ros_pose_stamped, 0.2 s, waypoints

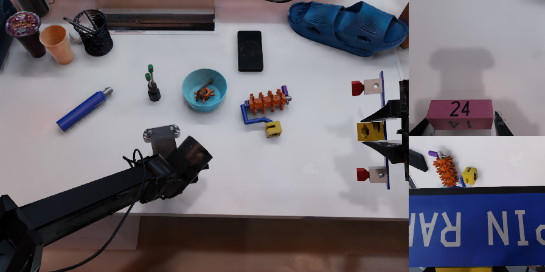R 353 -275 231, 36 53 -77, -87 -10 -48, 34. L 331 117 57, 49 16 -86, 26 -97 -3, 46. Camera 17 -3 843, 46 5 -89, 5 -100 -3
right_pose: {position: {x: 0.3527, y: -0.2749, z: 0.2307}, orientation: {x: -0.742, y: 0.577, z: 0.021, w: 0.341}}
right_gripper: {position: 0.0340}
left_pose: {position: {x: 0.3310, y: 0.1167, z: 0.0568}, orientation: {x: -0.956, y: -0.121, z: -0.261, w: 0.051}}
left_gripper: {position: 0.0459}

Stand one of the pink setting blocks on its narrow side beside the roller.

right_gripper: {position: 0.0232}
left_pose: {position: {x: 0.3440, y: 0.0864, z: 0.0609}, orientation: {x: -0.935, y: -0.132, z: -0.325, w: 0.050}}
left_gripper: {position: 0.0358}
